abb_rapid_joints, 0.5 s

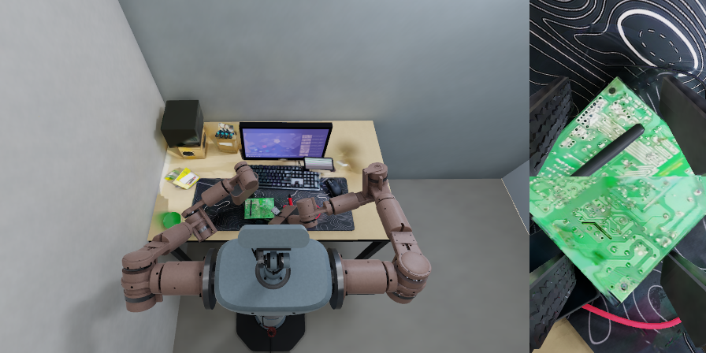R joints -20 89 -12 -102 34 66 69, 361 -9 49, 41 43 -80, 71 -70 -1, 60. L joints -128 -104 146 -78 -26 110 -109, 446 113 46, 0 -1 -100, 72 -70 1, 60. Camera -154 14 1321, 50 1 -86, -1 -100 -1
T_ROB_R: MoveAbsJ [-20.1,89.1,-11.9,-102.1,33.5,65.8,68.5], vmax, fine, tool0;
T_ROB_R: g_MoveTo 60.4;
T_ROB_L: MoveAbsJ [-128.5,-104.2,145.7,-78.3,-25.8,109.6,-108.9], vmax, fine, tool0;
T_ROB_L: g_MoveTo 60.2;

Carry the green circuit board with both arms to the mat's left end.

T_ROB_R: MoveAbsJ [-20.1,89.1,-12.3,-102.1,33.6,65.8,68.6], vmax, fine, tool0;
T_ROB_R: g_MoveTo 46.2;
T_ROB_L: MoveAbsJ [-128.5,-104.0,145.7,-78.3,-25.8,109.6,-108.9], vmax, fine, tool0;
T_ROB_L: g_MoveTo 46.5;
